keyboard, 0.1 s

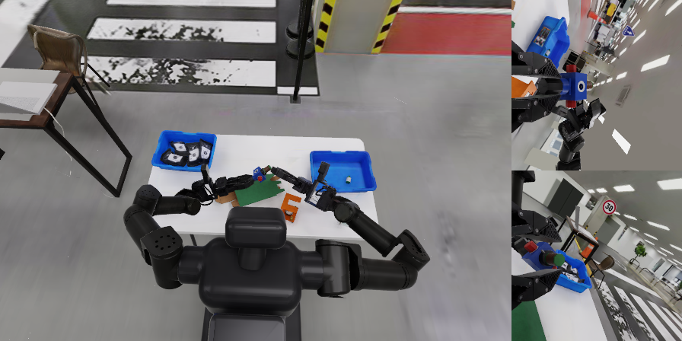R 78 1026 597, -78 13 61, 45 80 40, 42. L -30 1096 586, 97 -22 13, 2 -44 -90, 25. Camera 1323, -1 86 50, 100 1 0

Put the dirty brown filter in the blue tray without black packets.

R> a6 f2 w5 j1 x1 L> x25
